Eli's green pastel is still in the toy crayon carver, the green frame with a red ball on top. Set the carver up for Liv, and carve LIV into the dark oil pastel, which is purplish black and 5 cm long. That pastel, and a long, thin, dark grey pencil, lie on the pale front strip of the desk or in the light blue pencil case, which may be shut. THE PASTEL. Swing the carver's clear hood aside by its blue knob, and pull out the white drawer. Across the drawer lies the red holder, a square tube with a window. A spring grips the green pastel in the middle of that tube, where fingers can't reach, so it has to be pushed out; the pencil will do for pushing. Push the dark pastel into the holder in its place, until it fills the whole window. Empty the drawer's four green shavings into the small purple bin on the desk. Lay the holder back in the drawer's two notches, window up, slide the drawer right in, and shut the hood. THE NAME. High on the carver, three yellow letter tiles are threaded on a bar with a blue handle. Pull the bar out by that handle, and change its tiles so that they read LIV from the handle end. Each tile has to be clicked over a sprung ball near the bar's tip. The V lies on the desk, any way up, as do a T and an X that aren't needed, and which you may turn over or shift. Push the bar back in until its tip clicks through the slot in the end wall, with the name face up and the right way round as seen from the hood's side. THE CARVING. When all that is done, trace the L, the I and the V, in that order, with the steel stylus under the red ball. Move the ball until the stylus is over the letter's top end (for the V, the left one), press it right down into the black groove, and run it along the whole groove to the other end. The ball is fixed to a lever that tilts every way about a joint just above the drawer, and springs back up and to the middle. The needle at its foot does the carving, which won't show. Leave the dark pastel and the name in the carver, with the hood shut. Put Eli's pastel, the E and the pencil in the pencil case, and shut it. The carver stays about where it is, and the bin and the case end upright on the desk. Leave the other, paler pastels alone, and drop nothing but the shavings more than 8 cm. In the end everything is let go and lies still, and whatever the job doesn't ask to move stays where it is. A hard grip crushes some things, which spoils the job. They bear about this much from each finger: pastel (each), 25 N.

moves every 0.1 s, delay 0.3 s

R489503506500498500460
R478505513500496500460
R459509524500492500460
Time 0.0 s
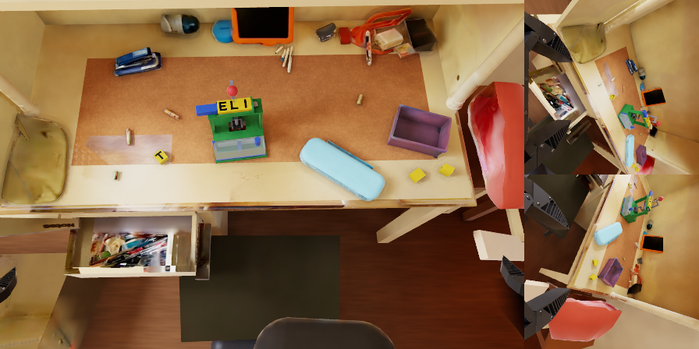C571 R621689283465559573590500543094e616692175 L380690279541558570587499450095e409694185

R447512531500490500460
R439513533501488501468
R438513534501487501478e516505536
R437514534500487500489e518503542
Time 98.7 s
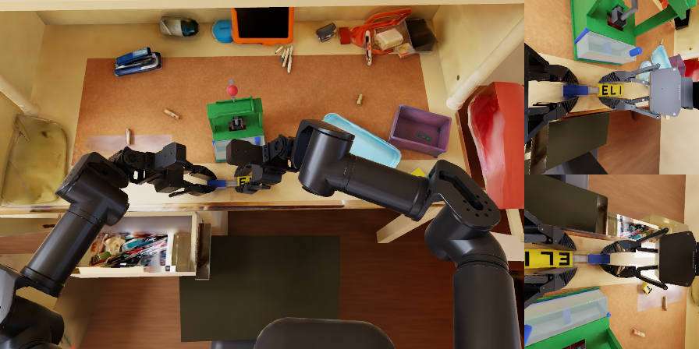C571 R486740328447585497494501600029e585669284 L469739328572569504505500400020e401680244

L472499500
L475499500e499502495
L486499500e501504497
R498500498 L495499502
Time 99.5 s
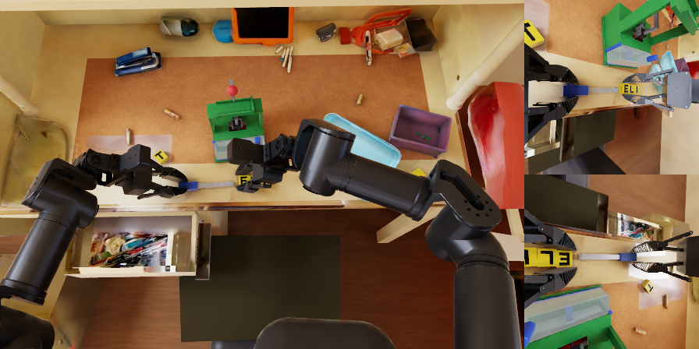C571 R487740329447585497495500600029e585669284 L453740326572569504505500400020e398678240

R499500498 L500499502
L500499502
L500499502
L500499502
L500499502
R498499500 L500499502
R497499500 L500499502
R497490500 L500499502
R498481502 L500499502
R500475503 L500499502
R503475503501501500490 L500499502
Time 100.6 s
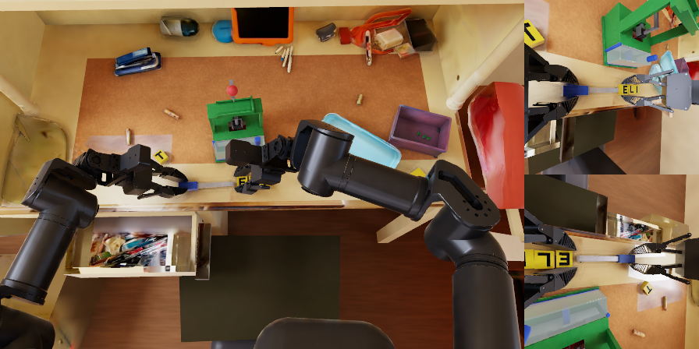C571 R486740328447585497495501600029e585669284 L453740326572569504505500400020e398678241

R520477507500507500490 L500499502
R534477511501513500490 L500499502
R551481517501518500490 L500499502
R555483517500520501490 L500499502
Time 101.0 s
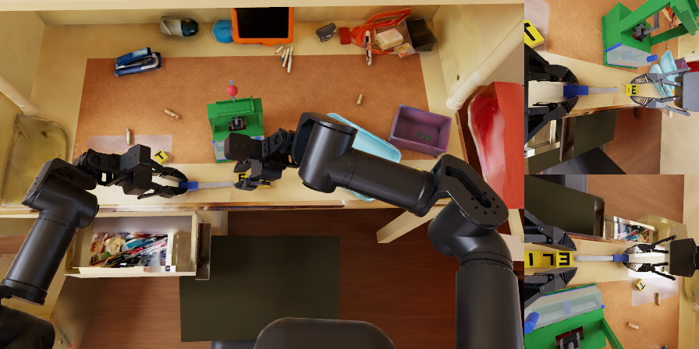C571 R488730329447585498498501600029e589665284 L453740326572569504505500400020e398678241

R560492523500522500490e533515481 L500499502
R558498525500521500490e526518481 L500499502
R554506525500520501490 L500499502
R553508526500520501490 L500499502
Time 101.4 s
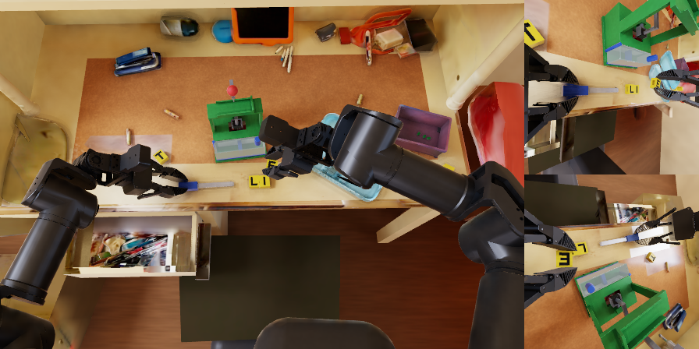C571 R508725336449585512523500597029e600666281 L453740326572569504505500400020e398678241

R540508519500515501490 L500499502
R529506514500511500490 L500499502
R513503506500505500490 L500499502
R506501502 L500499502
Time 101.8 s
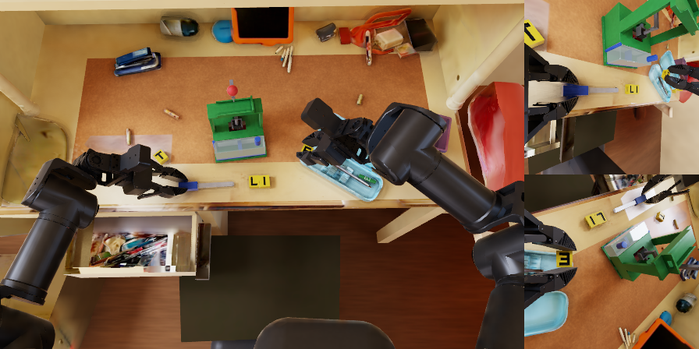C571 R529727346454585526549500587029e608671274 L453740326572569504505500400020e398678241

L500499502
L500499502
L500499502
L500499502
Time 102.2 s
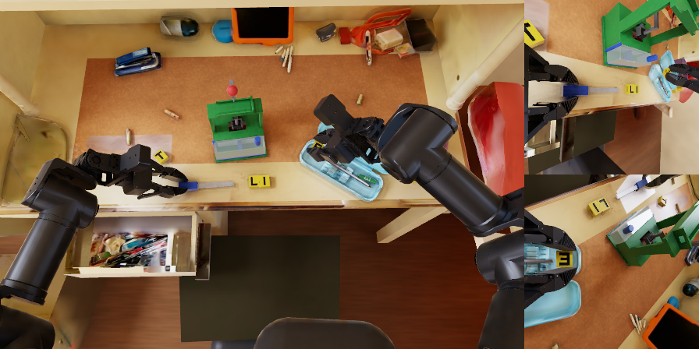C571 R534728349456585529554500584029e610673273 L453740326572569504505500400020e398678241

L500499502
L500499502
L500499502
R500511501500501500490 L500499502
R500522502500502500490 L500499502
R500528500 L500499502
R499526499 L500499502
R500515500499501500514 L500499502
R500506499499501500510 L500499502
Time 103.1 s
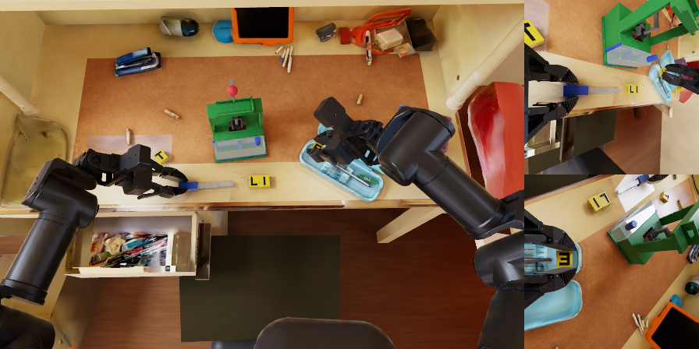C571 R534734349456585530556500583029e610675271 L453740326572569504505500400020e398678241

R499501500500500500508 L500499502
L500499502
L500499502
L500499502
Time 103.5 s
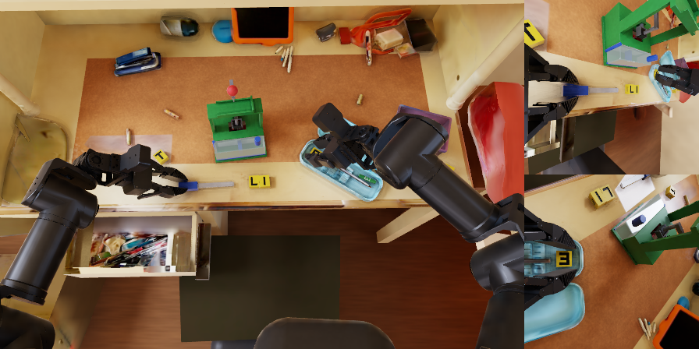C571 R534738349456585530556500583036e609677271 L453740326572569504505500400020e398678241

L500499502
L500499502
L500499502
L500499502
L500499502
L500499502
L500499502
L500499502
L500499502
R502489499 L500499502
R503478498 L500499502
R508472501502500499485 L500499502
R512474502503500498485 L500499502
R526483504505501495488 L500499502
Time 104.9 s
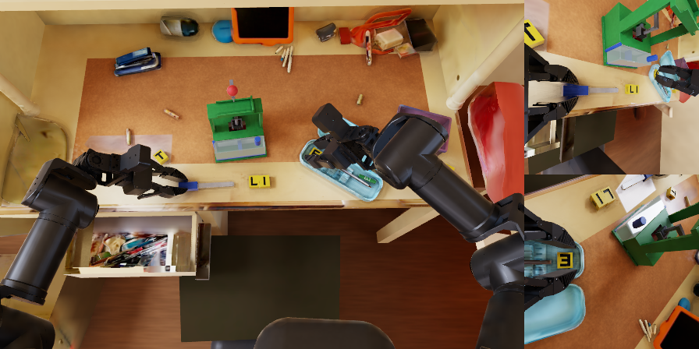C571 R534736348456585529556501583037e610676271 L453740326572569504505500400020e398678241

R538490508507501493495 L500499502
R548494509509501490500 L500499502
R549494508510500490500 L500499502
R548493508510500490500 L500499502
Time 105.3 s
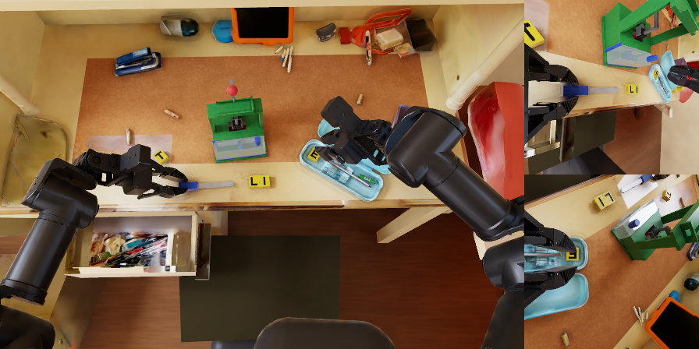C571 R541728350460585534556494582024e614672270 L453740326572569504505500400020e398678241

R548495508509500490500 L500499502
R537496506507500492500 L500499502
R528499504505500494500 L500499502
R513499501503500497500 L500499502
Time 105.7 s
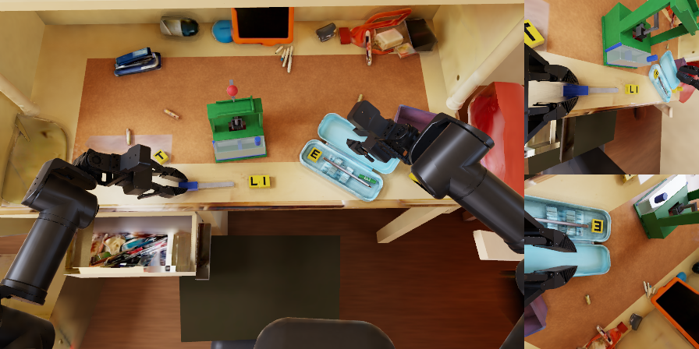C571 R563725355474584547554472579023e625667264 L453740326572569504505500400020e398678241

R505500499 L500499502
L500499502
L500499502
L500499502
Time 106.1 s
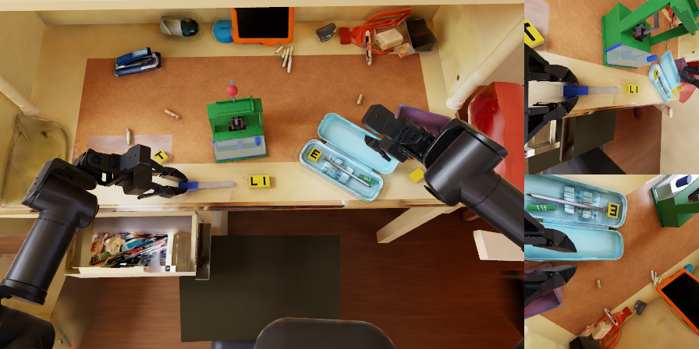C571 R570725356478583551553466578023e629665260 L453740326572569504505500400020e398678241

L500499502
L500499502
L500499502
L500499502
R499506505502497504500 L500499502
R497512509505495508500 L500499502
R500519508503497505500 L500499502
R498520508 L500499502
R496511506500500500494 L500499502
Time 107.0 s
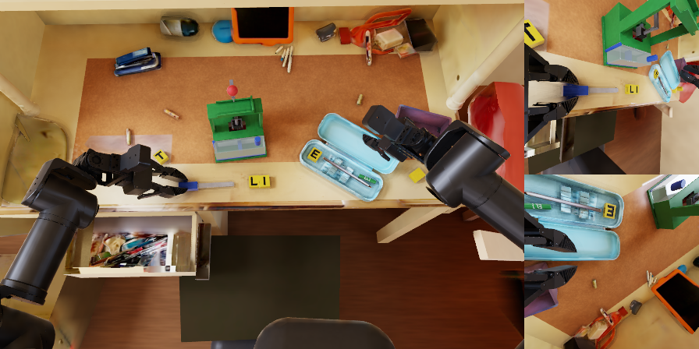C571 R569725357473580553552465578023e629666259 L453740326572569504505500400020e398678241

R497505501499500500494 L500499502
R499501500500500500488 L500499502
R499500500500500500490 L500499502
R499500500500500500491 L500499502
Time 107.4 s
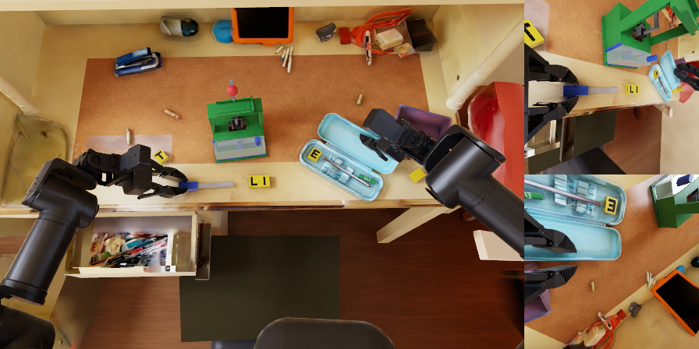C571 R569731360470579554552466578021e629668258 L453740326572569504505500400020e398678241

R498500500500500500493 L500499502
R498500500500500500495 L500499502
R499500501500499500495 L500499502
R499500500500499501495 L500499502
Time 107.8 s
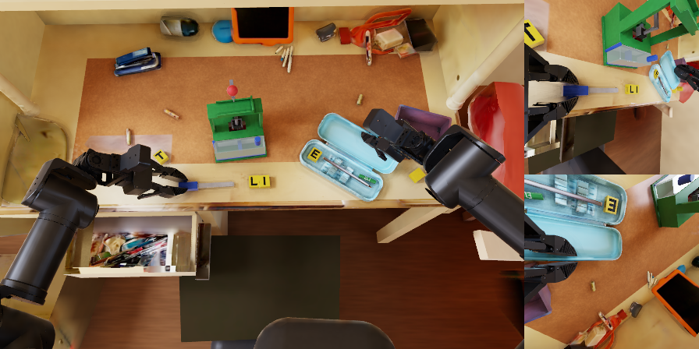C571 R569731360471579554552466578008e629668258 L453740326572569504505500400020e398678241

L500499502
R501500500500500500504 L500499502
L500499502
L500499502
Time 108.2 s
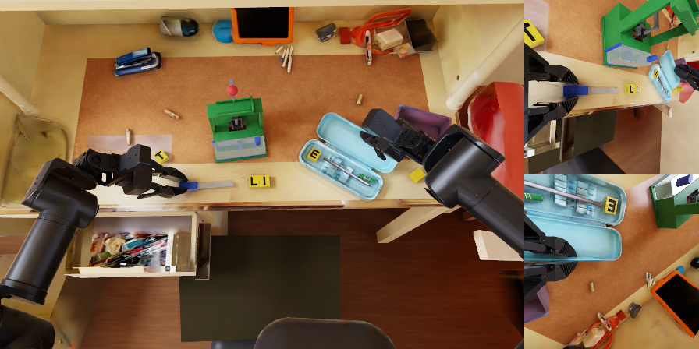C571 R568731360470579554551466579006e629668258 L453740326572569504505500400020e398678241

L500499502
L500499502
L500499502
L500499502
L500499502
R499496498506500496490 L500499502
R498491497512501492495 L500499502
R493489492516500489496 L500499502
R491488490518499487496 L500499502
R490489488518498487496 L500499502
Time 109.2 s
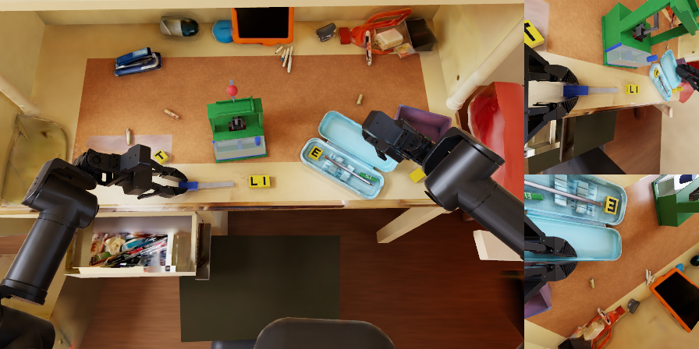C571 R569729360475575561550456574006e630669257 L453740326572569504505500400020e398678241

R489490488518499488496 L500499502
R490491487518499488496 L500499502
R487492486518499488496 L500499502
R486494485518499488496e491520496 L500499502
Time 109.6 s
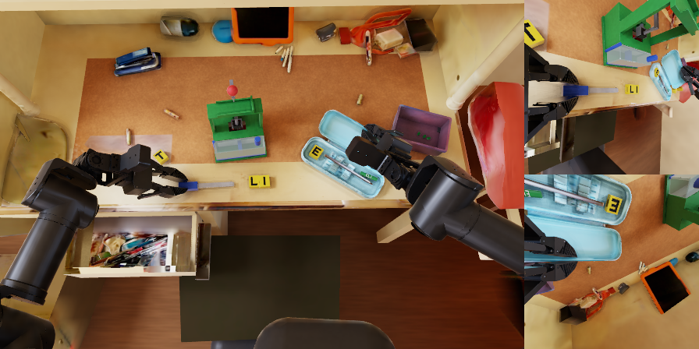C571 R568724358487561578541431560005e631671254 L453740326572569504505500400020e398678241

R485495485518498488496 L500499502
R486497484517499488496 L500499502
R487498484517499487496 L500499502
R487500486515499489496 L500499502
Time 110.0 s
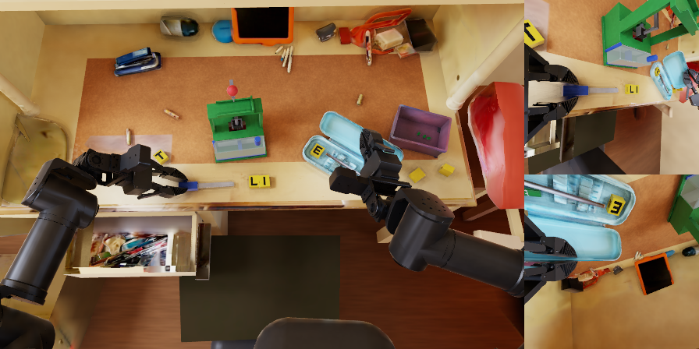C571 R565719354496538592526411538005e628677253 L453740326572569504505500400020e398678241

R490502488513499490496 L500499502
R494502493507500495536 L500499502
R497503497501500499536 L500499502
R499500500500500500530 L500499502
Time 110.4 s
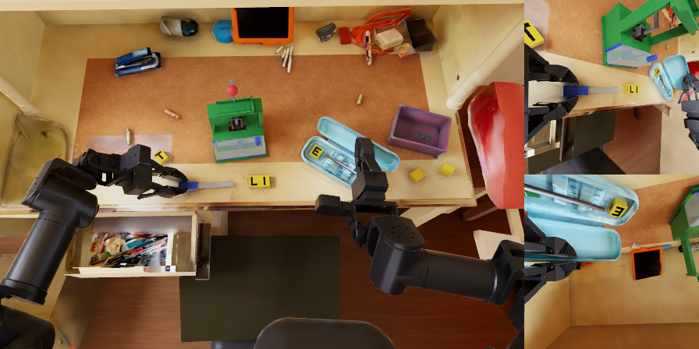C571 R561717348500514599510401514005e624683253 L453740326572569504505500400020e398678241

R499500500500500500514 L500499502
R499500500500500500505 L500499502
L500499502
L500499502
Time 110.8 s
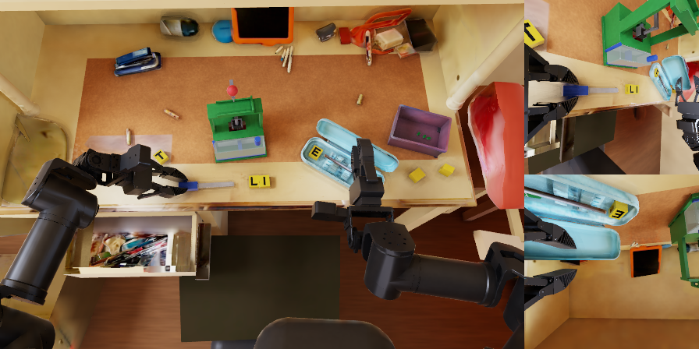C571 R560718347500511599507401511037e623685253 L453740326572569504505500400020e398678241

L500499502
L500499502
R500501501494500505500 L500499502
R501502503487500509500 L500499502
R502499505480500515500 L500499502
R502498506475500519500 L500499502
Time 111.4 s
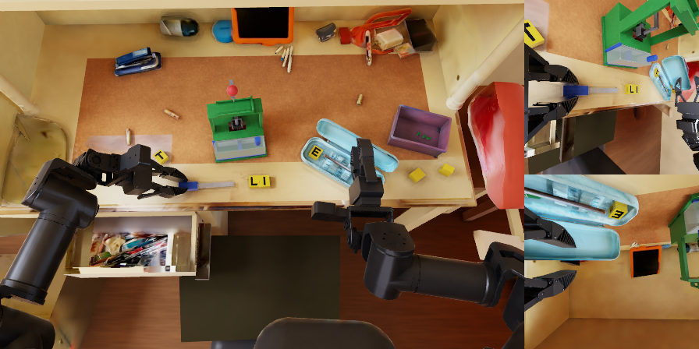C571 R560719347500513599508401513040e623685253 L453740326572569504505500400020e398678241

R503494508475501520500 L500499502
R503494508475501519500e509487500 L500499502
R503495506475501519500 L500499502
R504496505474501519500 L500499502
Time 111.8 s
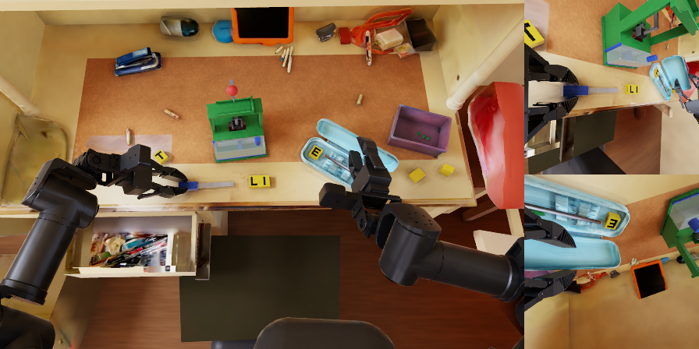C571 R560722348494545589528415545040e627679253 L453740326572569504505500400020e398678241

R500495499478501516500 L500499502
R497494494483502513500 L500499502
R488498483486501511500 L500499502
R484499477488500509500 L500499502
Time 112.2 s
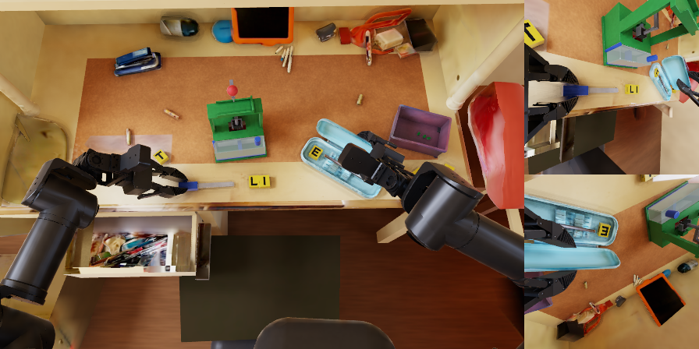C571 R560722348478572566546448572040e629674254 L453740326572569504505500400020e398678241

R481505473492499506500 L500499502
R481508474495500504500 L500499502
R483515476497500502500 L500499502
R486517481 L500499502
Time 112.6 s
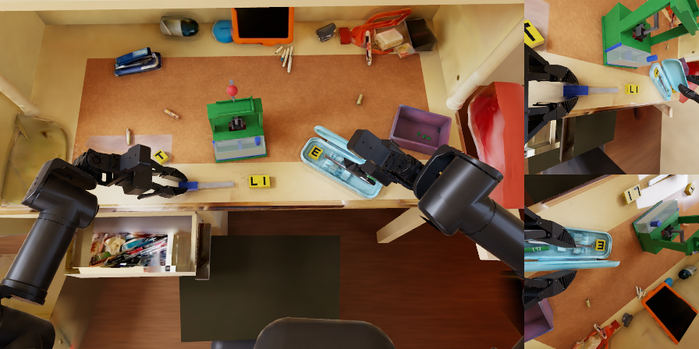C571 R555722339468580550553472580040e628675255 L453740326572569504505500400020e398678241

R490519485e501505494 L500499502
R492517488e503501495 L500499502
R498515494 L500499502
R499514496 L500499502
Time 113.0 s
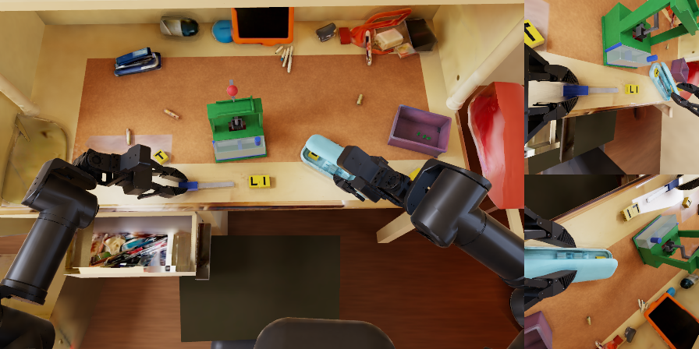C571 R549728332466581548554474580040e626680253 L453740326572569504505500400020e398678241

R500510497 L500499502
R501504498 L500499502
L500499502
L500499502
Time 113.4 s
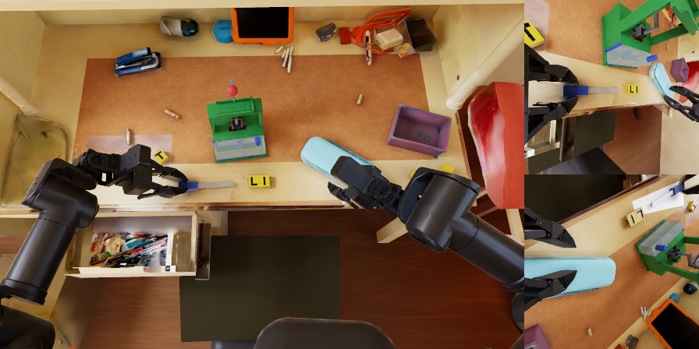C571 R548733330466581548553475581040e627681252 L453740326572569504505500400020e398678241

L500499502
L500499502
L500499502
L500499502
R502490500 L500499502
R505479501 L500499502
R520476504498510501500 L500499502
R533480505495518502500 L500499502
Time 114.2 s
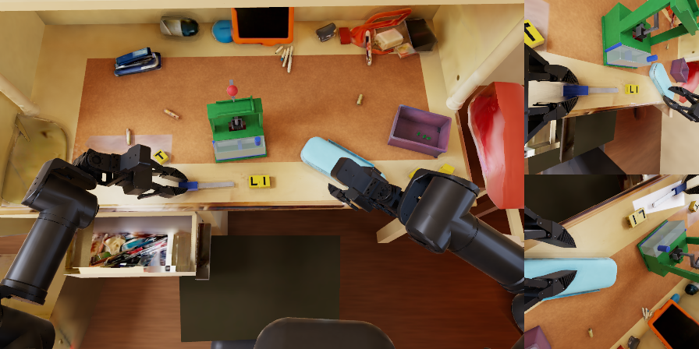C571 R548733329466581547553475581040e627681251 L453740326572569504505500400020e398678241

R546487506492527504500e494508500 L500499502
R555490507491533505500e504494500 L500499502
R567494508488539505500 L500499502
R576493510487544505500 L500499502
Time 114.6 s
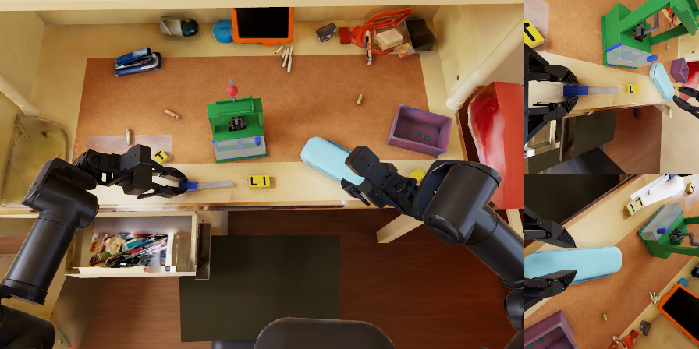C571 R557726330473583548566479572040e626682251 L453740326572569504505500400020e398678241

R581495509486546505500e527466490 L500499502
R583498507485545504500e526465490 L500499502
R573502506487539503500 L500499502
R559503505489535504500 L500499502
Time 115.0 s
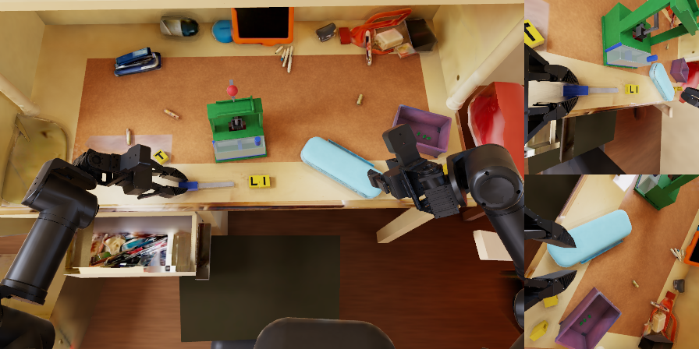C571 R577723332488588546592493538040e629679250 L453740326572569504505500400020e398678241

R559505506490534503500 L500499502
R558507508490532504500 L500499502
R543508506493524503500e501487507 L500499502
R529506506495517502500e502486506 L500499502
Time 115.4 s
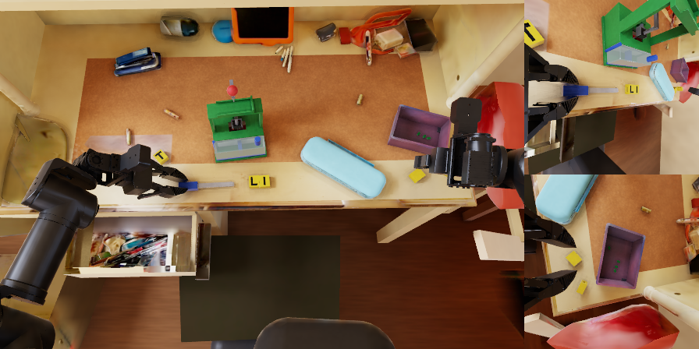C571 R605724335505595530599500483040e635669248 L453740326572569504505500400020e398678241

R515503503497508501500 L500499502
R506501501 L500499502
L500499502
L500499502
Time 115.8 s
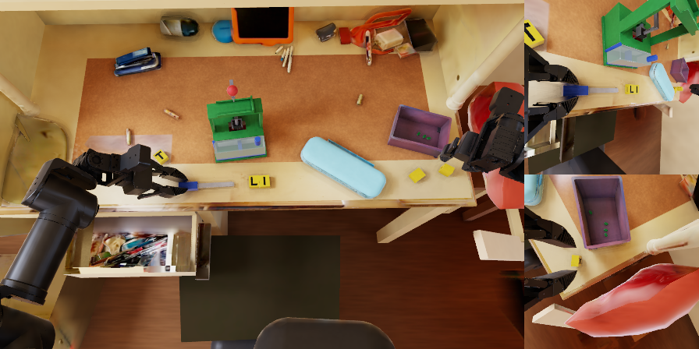C571 R621726337510598519589500454040e635666250 L453740326572569504505500400020e398678241

L500499502
L500499502
L500499502
L500499502
R488500493497506503506 L500499502
R477500484494513506506 L500499502
R467510487489521510505 L500499502
R462517496485528512500e489503516 L500499502
R465519502487524511500e487499521 L500499502
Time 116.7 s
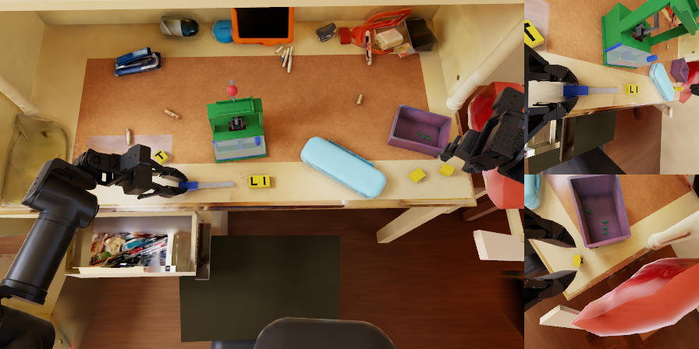C571 R618726336507599515585501447043e635666251 L453740326572569504505500400020e398678241

R478513506491517507500 L500499502
R490507505495509504500 L500499502
R497502501498503501500 L500499502
L500499502
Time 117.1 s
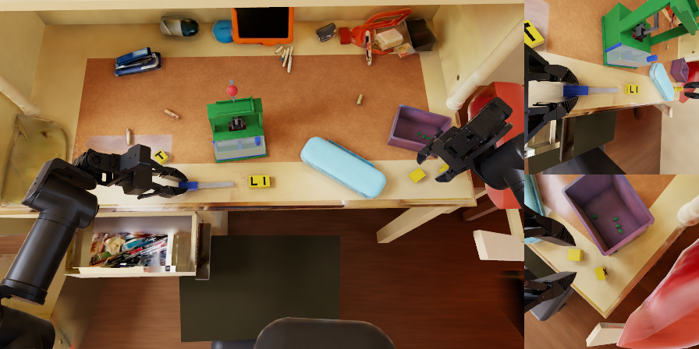C571 R604732334493600496560501420046e632667255 L453740326572569504505500400020e398678241

L500499502
L500499502
L500499502
L500499502
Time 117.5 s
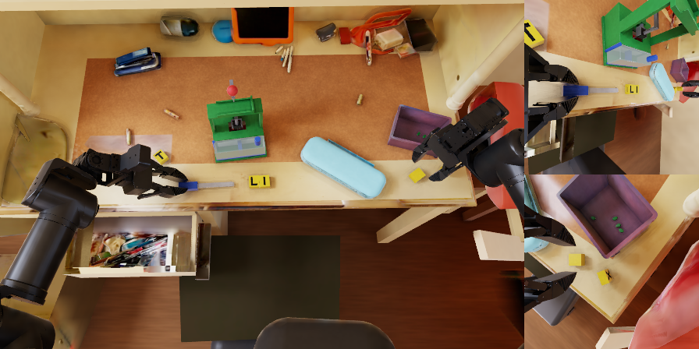C571 R603733335492599494558500418046e630668257 L453740326572569504505500400020e398678241

L500499502
L500499502
R500510500 L500499502
R500519499 L500499502
R498524498 L500499502
R497522498 L500499502
R498513499500500501460 L500499502
R499505499500500501460 L500499502
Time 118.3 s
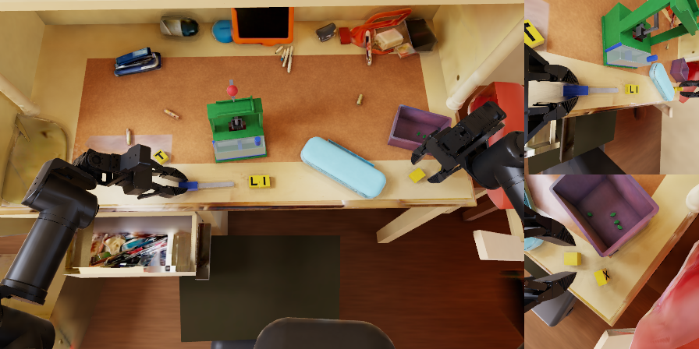C571 R603737334492600494558500418046e630669257 L453740326572569504505500400020e398678241

R499501501500500500463 L500499502
R499501501500500500476 L500499502
R499501501500500500476 L500499502
R499500501500500500476 L500499502
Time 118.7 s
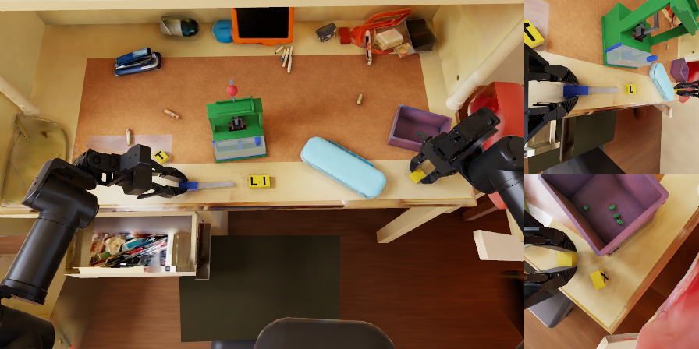C571 R603741334491599494558500418025e629670257 L453740326572569504505500400020e398678241

L500499502
L500499502
L500499502
L500499502
L500499502
L500499502
L500499502
L500499502
R500490500501499500490 L500499502
R500479499502498500490 L500499502
R500480500512492497490 L500499502
R499489501521485495490 L500499502
R497497496525480494490 L500499502
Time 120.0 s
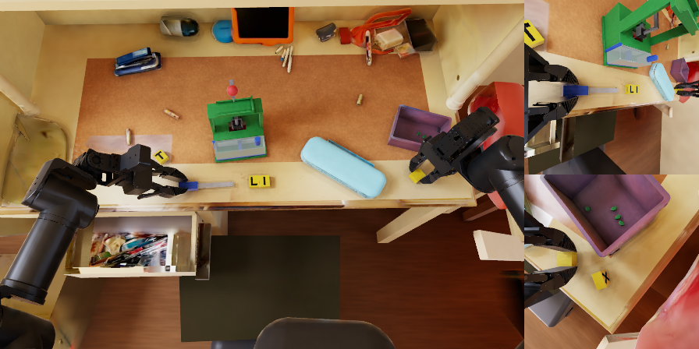C571 R602740334492599494558500419025e630670256 L453740326572569504505500400020e398678241

R495498494526478494490 L500499502
R495498493527478493490 L500499502
R494498493527478493490 L500499502
R494499491526478493490
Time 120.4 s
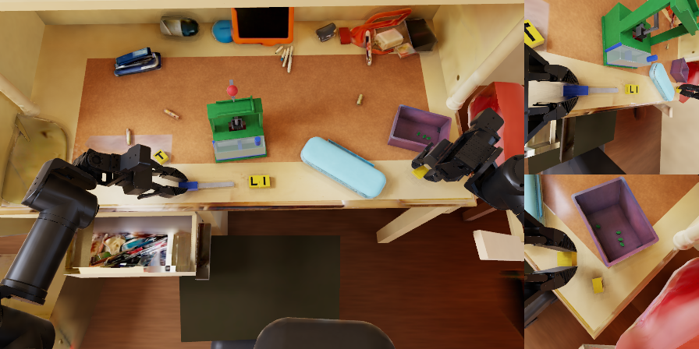C571 R602735335497597524575518436025e639664245 L453740326572569504505500400020e398678241

R494501490526478493490 L500499502
R494502490526478493490 L500499502
R495503489525478493490 L500499502
R495504489525479493490 L500499502
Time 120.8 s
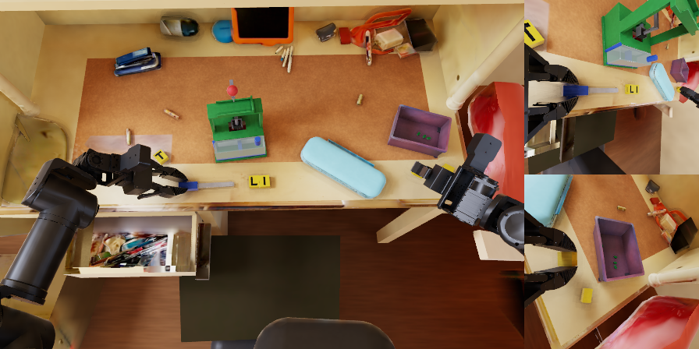C571 R601733335492579561592529473025e646655230 L453740326572569504505500400020e398678241

R497504490525479493490
R499505490525479493490 L500499502
R500505492526480493490
R501511494521484494490
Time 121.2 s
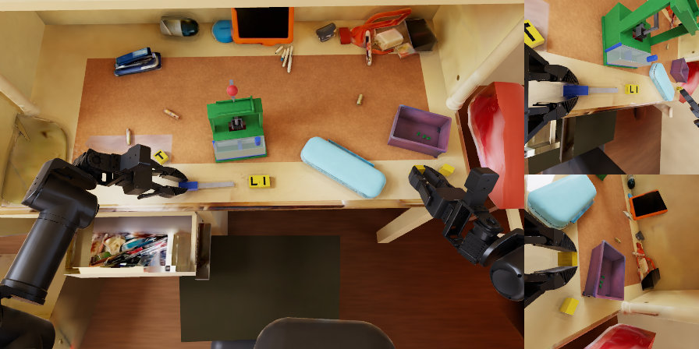C571 R598731334475551582596522516025e648652223 L453740326572569504505500400020e398678241

R503516496516488495490 L500499502
R503517498508494497490
R503518499 L500499502
R501509500500500500520
